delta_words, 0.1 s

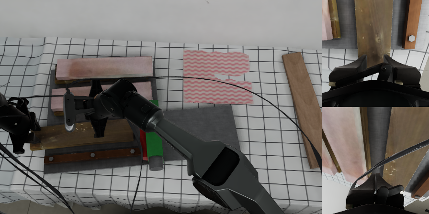R -212 779 357, -50 83 22, 9 31 -95, 0. L -360 809 307, 14 99 1, 10 0 -99, 29. Camera 876, -2 90 43, 100 2 0

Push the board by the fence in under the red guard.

R left 10 down 11 away 6 tipaway 2 cw 1 L left 23 near 5 tipnear 1 cw 1 tipleft 2 close 2
